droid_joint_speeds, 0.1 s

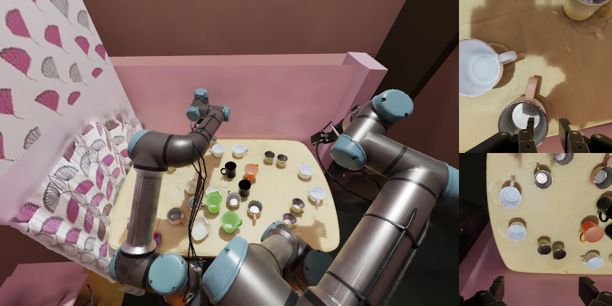R joints 44 -126 110 -95 -70 -42, 376 -318 416, 48 1 -88, 0 100 1, 88. L joints 77 -42 58 -105 -90 1, 799 195 77, -1 1 -100, 25 97 0, 33. Camera -129 47 932, 67 0 -74, -1 -100 -1

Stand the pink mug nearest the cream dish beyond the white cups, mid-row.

[0.00, 0.00, 0.00, 0.00, 0.00, 0.00, 0.00, 0.01, -0.49, 0.60, -0.13, 0.01, -0.37, 0.62]
